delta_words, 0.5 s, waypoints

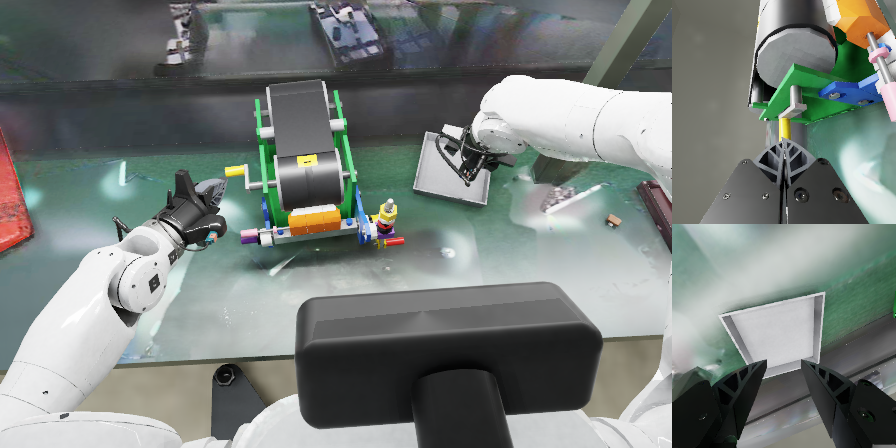R 270 764 609, -2 92 40, -90 -19 40, 44. L -207 696 490, 37 33 87, 6 93 -37, 0. Camera 872, 0 87 50, 100 0 0

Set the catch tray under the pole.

R right 54 down 34 near 17 tipnear 3 ccw 8 tipright 8 open 1 L right 0 tipaway 0
